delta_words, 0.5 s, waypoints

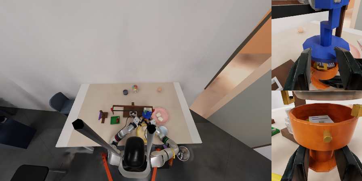R 94 983 430, -63 4 78, 78 5 63, 32. L 68 889 404, 70 5 71, 71 4 -71, 32. Camera 1077, 0 78 63, 100 0 0

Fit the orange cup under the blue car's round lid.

R right 2 away 1 tipaway 0 close 32 L right 4 up 3 near 1 tipaway 1 cw 1 close 1
